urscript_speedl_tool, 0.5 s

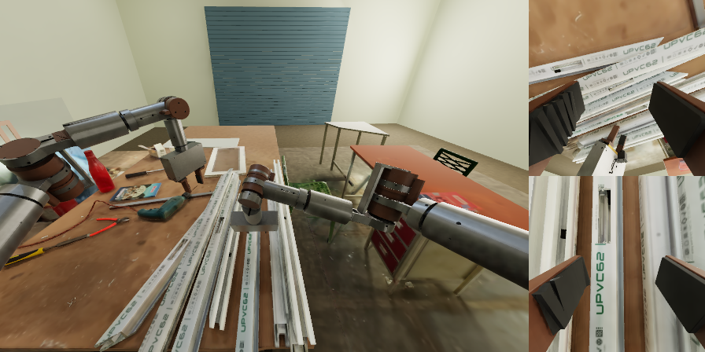R -29 506 480, 2 86 51, 100 -2 0, 59. L -271 370 578, 8 100 2, 44 -5 90, 56. Base. Camera 607, 0 50 87, 100 0 0

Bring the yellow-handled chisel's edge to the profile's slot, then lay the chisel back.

speedl(in_tool([0.045, 0.154, -0.118, 0.00, 0.00, 0.00]), a=5) # right
rq_move(53) # right
speedl(in_tool([0.119, -0.096, -0.126, -0.14, 0.03, 0.07]), a=5) # left
rq_move(55) # left
set_base([0.000, 0.000, 0.000])
